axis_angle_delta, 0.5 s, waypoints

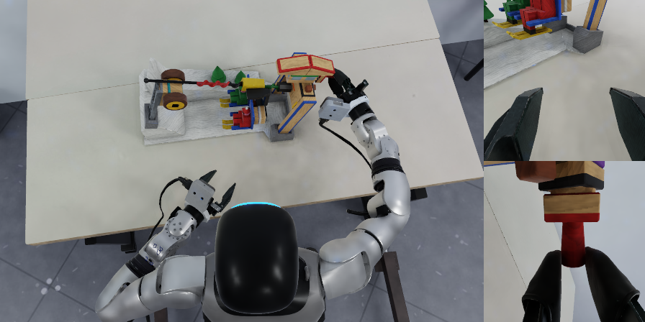R 455 -202 138, 90 42 -7, 20 -27 94, 18. L 224 71 78, 76 -60 -27, -61 -79 3, 52. Camera -32 36 1013, 31 -1 -95, -4 -100 0

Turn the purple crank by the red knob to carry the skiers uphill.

right position: -0.8 0.8 -4.1; rotation: -0.65 -0.14 -0.75 0.8; gripper: 0.4
left position: 0.0 0.0 0.0; rotation: -0.40 0.17 -0.90 0.3; gripper: 5.3
